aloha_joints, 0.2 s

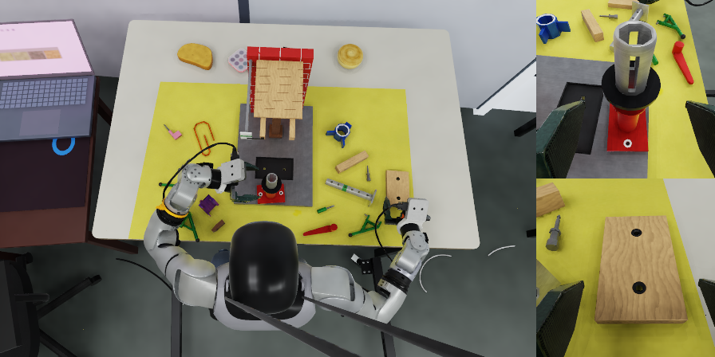R joints 13 -38 -41 0 28 31 33, 235 -394 32, 87 -7 -50, -8 -100 0, 80. L joints -44 44 -11 -23 -28 53 -66, 255 22 144, 5 -88 -47, -100 -7 2, 71. Camera -5 0 1024, 30 -1 -96, 0 -100 1
[-0.762, 0.767, -0.197, -0.406, -0.494, 0.916, -1.155, 0.89, 0.219, -0.667, -0.721, 0.000, 0.485, 0.548, 0.573, 1.00]

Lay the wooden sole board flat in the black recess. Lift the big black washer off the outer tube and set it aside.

[-0.762, 0.763, -0.200, -0.406, -0.490, 0.914, -1.151, 0.88, 0.219, -0.667, -0.721, 0.000, 0.485, 0.548, 0.573, 1.00]
